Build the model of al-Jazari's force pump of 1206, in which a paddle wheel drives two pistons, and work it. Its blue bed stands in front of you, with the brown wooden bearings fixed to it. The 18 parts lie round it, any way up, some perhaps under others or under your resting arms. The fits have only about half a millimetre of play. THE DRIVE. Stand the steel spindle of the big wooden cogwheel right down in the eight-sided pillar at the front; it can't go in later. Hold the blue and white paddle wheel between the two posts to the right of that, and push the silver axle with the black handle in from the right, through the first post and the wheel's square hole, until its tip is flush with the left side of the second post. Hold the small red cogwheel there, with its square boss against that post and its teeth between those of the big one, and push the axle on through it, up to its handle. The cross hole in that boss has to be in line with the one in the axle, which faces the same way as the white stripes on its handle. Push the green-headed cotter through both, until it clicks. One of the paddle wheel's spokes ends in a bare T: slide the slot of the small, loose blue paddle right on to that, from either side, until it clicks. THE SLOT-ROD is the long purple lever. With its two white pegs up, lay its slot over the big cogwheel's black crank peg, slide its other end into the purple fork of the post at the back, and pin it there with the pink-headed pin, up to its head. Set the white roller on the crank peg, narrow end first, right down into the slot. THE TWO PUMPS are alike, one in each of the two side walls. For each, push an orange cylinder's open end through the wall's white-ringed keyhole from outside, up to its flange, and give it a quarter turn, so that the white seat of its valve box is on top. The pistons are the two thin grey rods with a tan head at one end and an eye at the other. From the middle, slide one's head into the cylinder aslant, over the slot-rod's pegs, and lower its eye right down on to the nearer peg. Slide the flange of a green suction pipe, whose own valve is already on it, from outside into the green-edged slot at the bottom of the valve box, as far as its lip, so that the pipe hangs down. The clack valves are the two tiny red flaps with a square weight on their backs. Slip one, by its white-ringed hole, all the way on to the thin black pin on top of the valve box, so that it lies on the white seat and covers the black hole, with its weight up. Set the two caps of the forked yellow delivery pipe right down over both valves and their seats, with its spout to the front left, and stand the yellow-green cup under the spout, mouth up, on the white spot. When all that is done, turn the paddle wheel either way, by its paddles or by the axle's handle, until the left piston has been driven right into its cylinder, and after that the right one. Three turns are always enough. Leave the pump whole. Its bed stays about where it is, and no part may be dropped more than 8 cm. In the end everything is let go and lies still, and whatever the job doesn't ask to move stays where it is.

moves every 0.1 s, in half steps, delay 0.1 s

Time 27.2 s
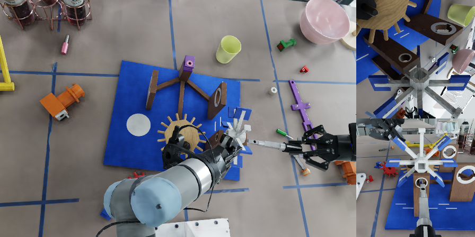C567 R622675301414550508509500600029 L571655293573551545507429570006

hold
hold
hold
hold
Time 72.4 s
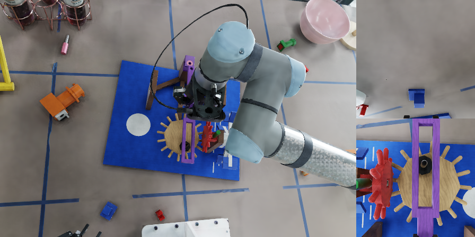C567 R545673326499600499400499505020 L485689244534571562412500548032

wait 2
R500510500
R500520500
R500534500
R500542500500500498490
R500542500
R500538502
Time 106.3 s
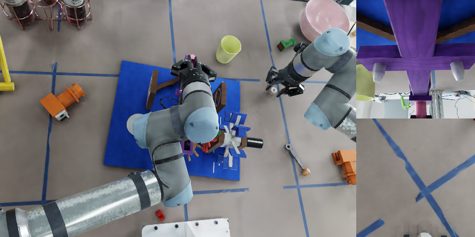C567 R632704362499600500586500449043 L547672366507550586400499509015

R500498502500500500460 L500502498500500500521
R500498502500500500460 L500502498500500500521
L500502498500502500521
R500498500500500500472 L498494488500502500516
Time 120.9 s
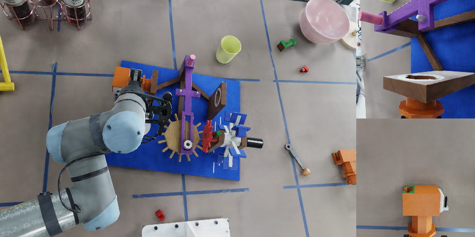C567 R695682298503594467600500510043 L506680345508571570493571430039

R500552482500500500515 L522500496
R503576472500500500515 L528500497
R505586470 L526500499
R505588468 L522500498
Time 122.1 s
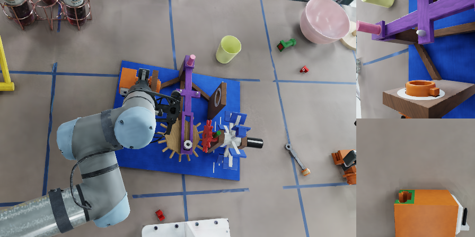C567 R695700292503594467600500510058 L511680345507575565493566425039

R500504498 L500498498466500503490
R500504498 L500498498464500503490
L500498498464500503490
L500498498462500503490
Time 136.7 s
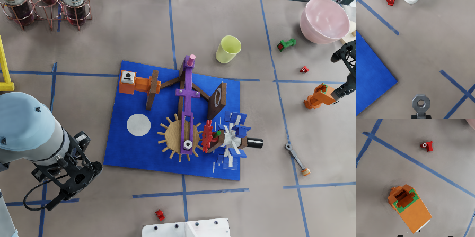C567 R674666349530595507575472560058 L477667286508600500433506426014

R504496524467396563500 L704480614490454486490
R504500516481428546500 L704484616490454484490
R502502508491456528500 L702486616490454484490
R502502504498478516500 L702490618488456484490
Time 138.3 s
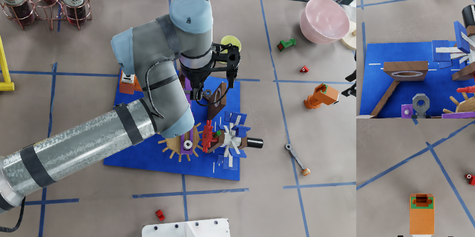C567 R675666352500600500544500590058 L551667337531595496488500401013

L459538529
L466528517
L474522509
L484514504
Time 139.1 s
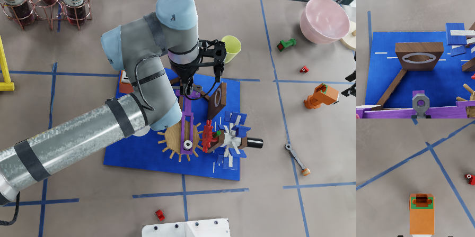C567 R675666352500600500544500590058 L545673341531595497489500401013

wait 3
L498500500
L494502500
L490504500500500502490
L484506500
L480506500500500506490
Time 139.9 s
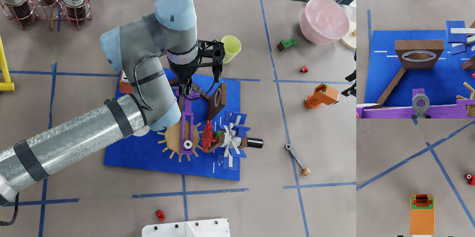C567 R674666352500600500544500590058 L544674341531595497490500401014

L478506500500500506490
L478504502500500508490
L480504502500500508490
L484502502
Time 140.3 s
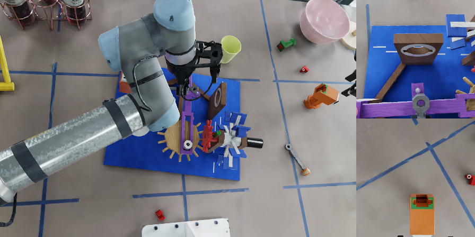C567 R674666352500600500544500590058 L542674341529596497489500401013

L490502502
L494500500
hold
hold
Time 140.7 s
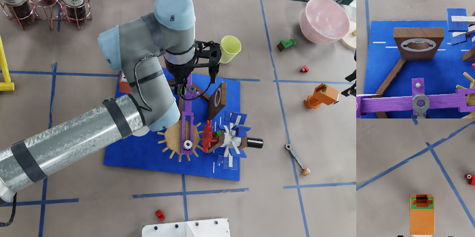C567 R674666352500600500544500590058 L541675341526596496490499401013

hold
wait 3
R500514500 L494502502
R500528500 L486504502500500502490
R500556500 L476506502502500506490
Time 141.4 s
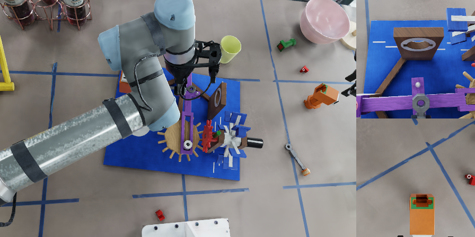C567 R675666352500600500544500590058 L540674341526596496490499401013

R500580498 L468508503502500508490
R500590498 L464510503502500512490
R500592498 L462512503502500514490
R500582498 L468510503502500512490
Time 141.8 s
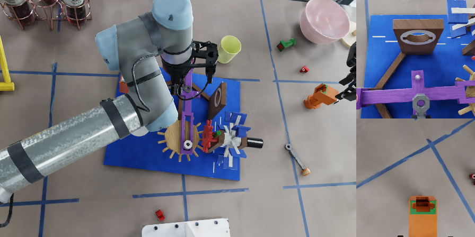C567 R675674352500600500544500590058 L537675342524597497489499401013

R500572498 L474508503502500510490
R500558500 L484506502500500508490
R500546500 L490504502
R498530500 L494506502500500506490
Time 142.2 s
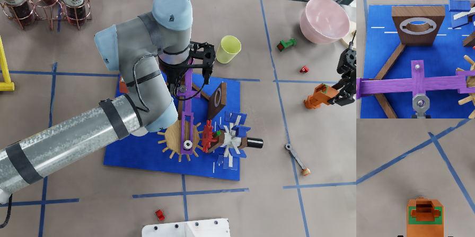C567 R675683351500600500544500590058 L534676342519598497489499401013

R498518500 L498506500500500508490
R498510500 L500506500502500510490
R498506500 L502508500502500512490
R498504500 L504508500502500512490
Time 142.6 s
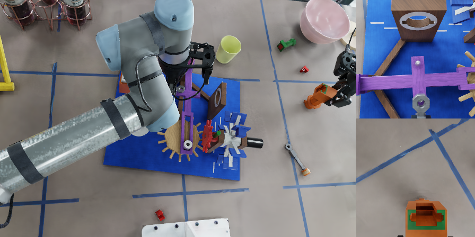C567 R675686351500600500544500590058 L533677342516599497490499401013

L504510500502500512490
L504510500502500512490
L504510500502500512490
L504510500502500514490
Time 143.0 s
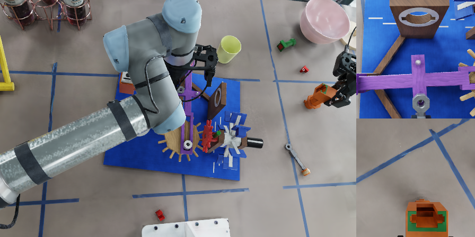C567 R675686351500600500544500590058 L533678342511599498490499401013

L504510500502500516490
L504510500502502516490
L504510500502502514490
L504508498502502510490
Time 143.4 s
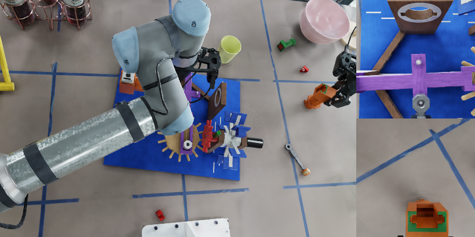C567 R674686351500600500544500590058 L533679342505600499490499401013

L504506498500500506490
L504506498
L504506500
L504506500
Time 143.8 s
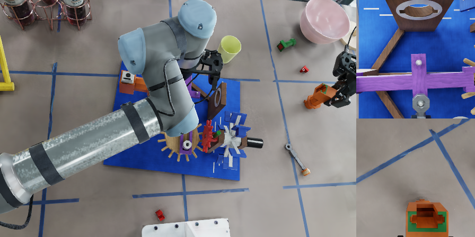C567 R674686351500600500544500590058 L533679342502600499490499401013

L502504500
L502504498
L502504498
L502504498
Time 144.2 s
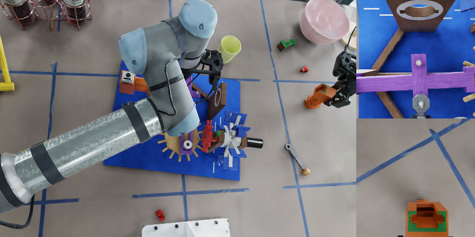C567 R675686351500600500544500590058 L533679342502600499490499401013

L502504498
L502504498
L502504498
L500504498
L500504498
L500504498
L500504498
L500504498
L500504498
R500500500500500500460 L500504498500500500520
R500500500500500500460 L500504498500500500520
R500500500500500500460 L500504498500500500520
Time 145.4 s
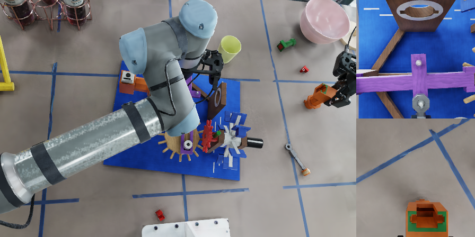C567 R674686351500600500544500590058 L533679342502600499490499401013

L500504498500500500520
R500500500500500500460 L500492500500500500516
R500500500500500500460 L500480500
R500488500500500500460 L500454500
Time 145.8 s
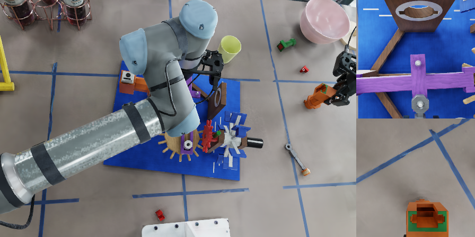C567 R674686351500600500544500590043 L534680342502600499490499401033

R500476500 L500428502
R498452500496502504490 L490408502498492504500
R496432500492504510490 L482396502496482508500
R476416492471514529490 L440400499490466514500
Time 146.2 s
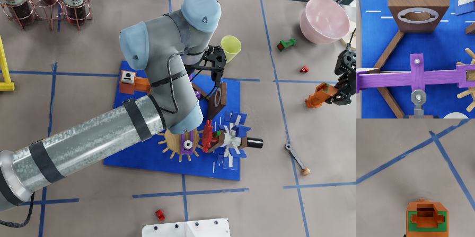C567 R674684351500600499544501590043 L533673342501600498491498400034

R456404487453524547490 L400408498486452518500
R423414474427540569490 L354428497484440520500
R397428466404552584490 L322446496482434522500
R371452461388564594490 L296470496482432522500
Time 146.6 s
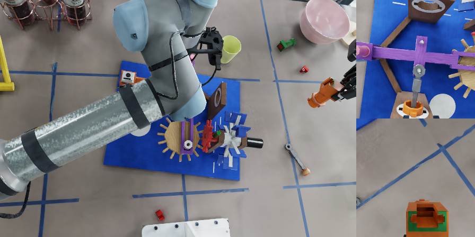C567 R670674349482597482550524583043 L523662342495600492509493401034

R355470459376572598490 L284484496484434522500
R341490459370580597490 L280494496484434520500
R333506461368584595490 L278502496486436520500
R319522460382588592490 L276508495486436518500
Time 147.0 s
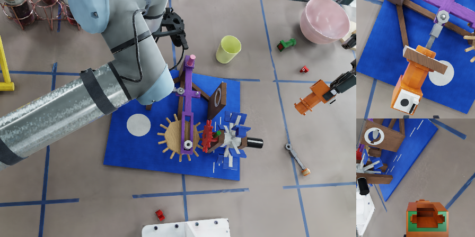C567 R651671341435556449544583534043 L494660341489598482540487409034

R311536464398592586490 L276512495486438518500
R305546468435594571490 L276516495486438518500
R303554470465596555490 L278518494488438516500
R308552476497590536490 L278522494488438516500
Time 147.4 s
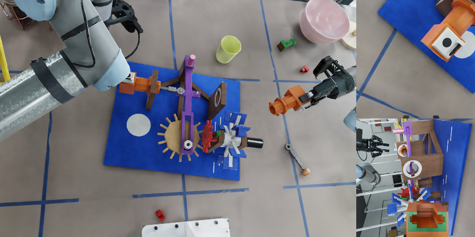C567 R627674336406509466514598486043 L467662341488595473563486423034

R312544480520582520490 L278524494488438516500
R336534487530566509490 L278528494488436516500
R358524491534552503490 L278530492488436516500
R394514496528536501490 L278534490488434516500
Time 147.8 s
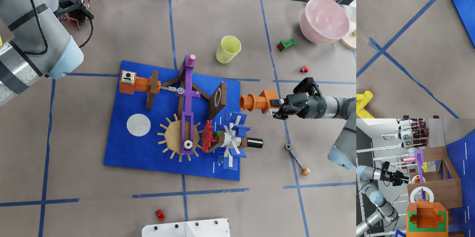C567 R607678334400501496501599488043 L444664340489593466579487440034

R422508498522524500490 L278538488488432516500
R450504499514514500490 L280544484488430516500
R470502497508508500490 L282548482488428516500
R482500498 L292556474488424516500
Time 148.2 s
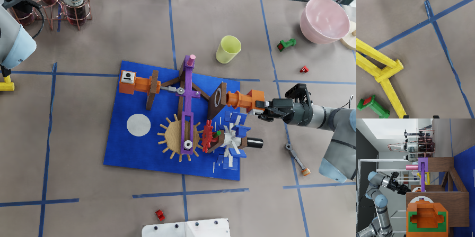C567 R597679334400500508500600498043 L418669339494591458593491465034

R490500498 L303564468486422516500
R494500498 L339572463488428514500
R496500498 L373578457488434512500
R496500498 L415570460492448510500
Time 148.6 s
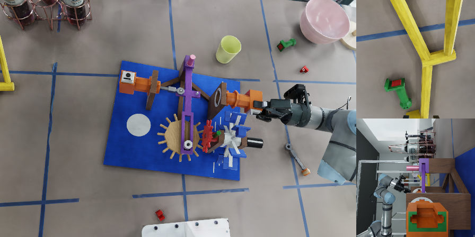C567 R595679334400500509500600500043 L394677336502588453600496496034

L447558465494462508500
L470540475496476504500
L484524486498486502500
L492514492498492502500
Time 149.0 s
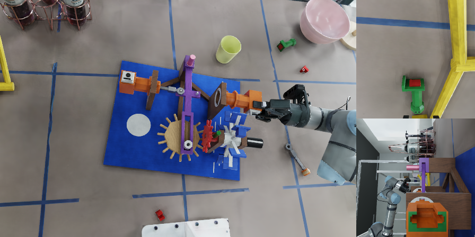C567 R595679334400500509500600500043 L386684332507587451599499514034

L496508496
L498504498
hold
hold
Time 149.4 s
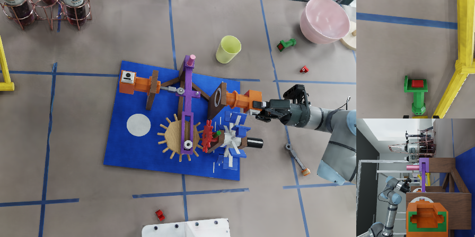C567 R595679334400500509500600500043 L386685331508587451599500516034

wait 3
R496500502
R492500502
R488500502
R486500502
R486502502
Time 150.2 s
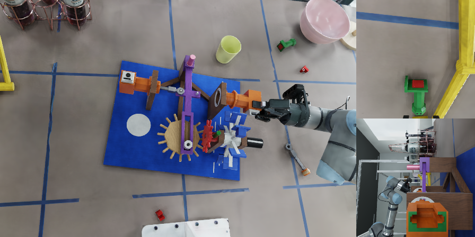C567 R594679334400500509500600500043 L385685331508587451599500516034

R486502502
R484502502
R484502502
R486500502
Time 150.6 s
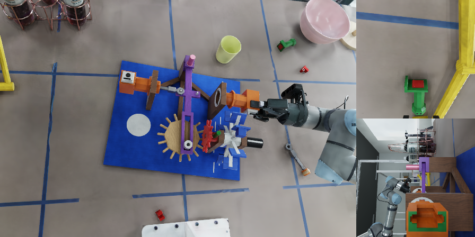C567 R592679334400500509500600500043 L385685331508587451599500516034

R490500502
R494500500
hold
hold
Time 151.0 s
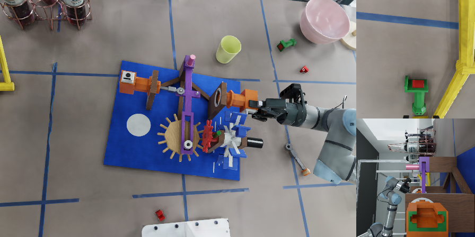C567 R591679334400500509500600500043 L385685331508587451599500516034

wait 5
R494500502 L500512492500500500506
R486500502 L502524486500500500506
R478500504 L505548472500500500506
R472498503 L505568458500500498506
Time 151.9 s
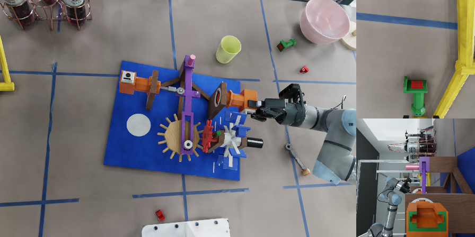C567 R590679334400500509500600500043 L386686330508587451599500516038

R474498503 L505578452
R478500502 L505580450
R486500502 L503572456
R492500502 L503564460
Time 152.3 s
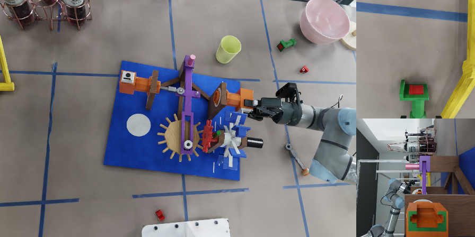C567 R587679334400500509500600500043 L387694326509587451599499516040

R496498502488500500490 L501550468
R498498502480500502490 L501540474
R500494502452500503490 L498528480
R500490502430500505490 L498518486
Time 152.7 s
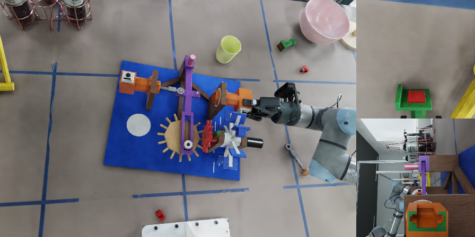C567 R586679334400500509500600496043 L387700322509587451599499516040

R500488504412500508490 L498512490
R500486504400500508490 L496506494
R502486506392500510490 L496504494
R502486508388500510490 L496504496
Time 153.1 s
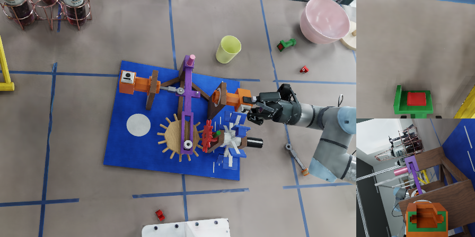C567 R586678335400501509497593463044 L388702321509587451599499516040

R502488508388500510490 L498502498
R502488510386500510490
R502490512386500510490
R502492512386500510490
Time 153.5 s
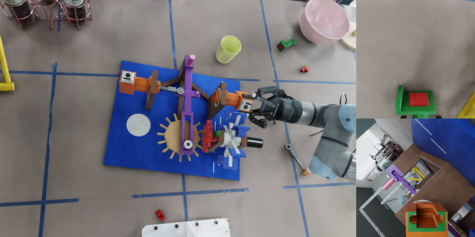C567 R586676336400501509494566425043 L387702321509587451599499516040

R502492512390498510490
R502494514394498510490
R502496512412498508490
R502498510430500507490
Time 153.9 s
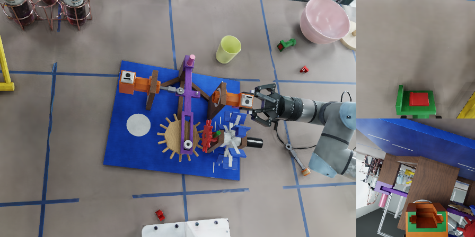C567 R586676337400500509492525403043 L387702321509587451599499516040

R502498506454500503490
R502500504472500501490
R502500502484500502490
R502500502492500500490
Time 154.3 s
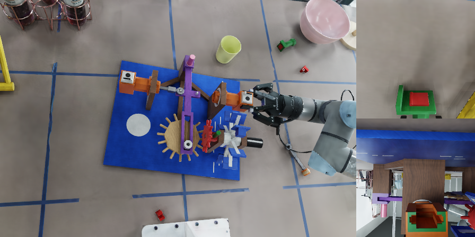C567 R587675338400500508492502400043 L387702321509587451599499516040

hold
hold
hold
R502500500500500500519 L500500500500500500460
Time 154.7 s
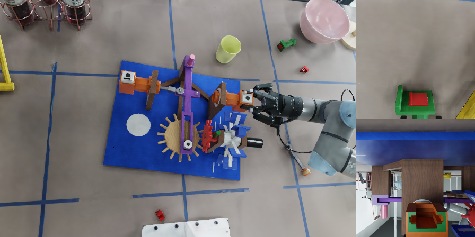C567 R587675338400500508492499400043 L387702321509587451599499516040

R502500500500500500519 L500500500500500500460
R502500500500500500519 L500500500500500500460
R502500500500500500519
R514500500500500500515 L500500500500500500471
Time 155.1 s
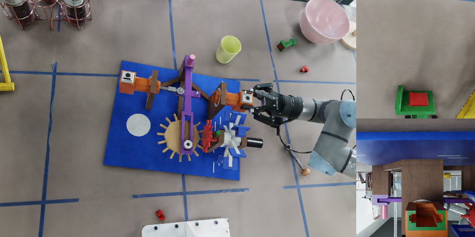C567 R587675338400500508492499400055 L387702321509587451599499516024

R524500498 L500500500500500500481
R550500495 L500488500500500500481
R570500493 L500476500500500500481
R592500486506486496500 L500442500
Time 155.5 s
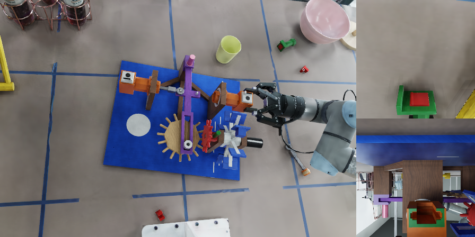C567 R589675338400501508492499400062 L387702321509587451599499516019

R608500480510474492500 L502414498
R631498457530440487500 L512384500
R653498437548410481500 L526362505
R658494413571384475500 L546364511504510510490
